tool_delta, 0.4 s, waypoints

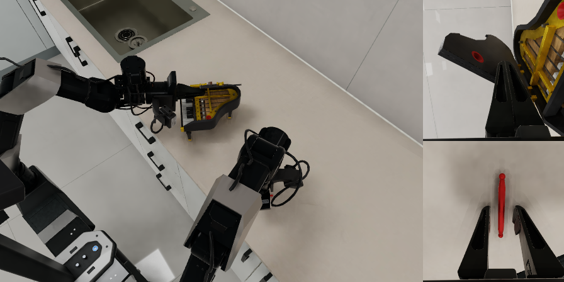R 121 737 278, 16 99 2, 7 1 -100, 22. L -35 602 522, 98 14 12, -14 99 -2, 0. Camera 750, -1 85 52, 100 1 0

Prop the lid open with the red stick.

R500500500500499500478 L500500500500500500500
